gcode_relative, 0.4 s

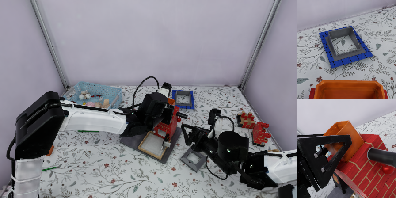R 236 -125 189, 87 47 -15, 32 -77 -55, 61. L 358 -50 189, 83 -44 -34, -47 -88 0, 48. Camera -184 17 678, 77 1 -64, 1 -100 -1

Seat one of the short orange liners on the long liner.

T1 G91 G1 X0.0 Y0.0 Z0.0 A0.0 B0.0 C0.0 S61.6
T2 G91 G1 X1.0 Y-0.9 Z5.4 A-0.9 B-0.5 C0.2 S64.5
